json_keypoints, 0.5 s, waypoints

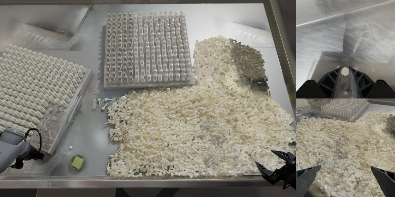R 252 -491 205, 69 43 -59, 50 -86 -4, 82. L 305 481 14, 0 0 -100, 26 97 0, 12. Camera 66 -44 1157, 42 0 -91, 0 -100 -1
{"right": {"points": [169.8, -542.4, 275.6, 226.9, -446.8, 207.6, 278.0, -535.2, 203.1]}, "left": {"points": [304.7, 481.1, 134.0, 308.9, 496.6, 14.0, 300.6, 465.5, 14.0]}}

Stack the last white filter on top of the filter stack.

{"left": {"points": [278.1, 455.4, 190.9, 279.8, 468.7, 70.9, 277.6, 441.9, 70.9]}}
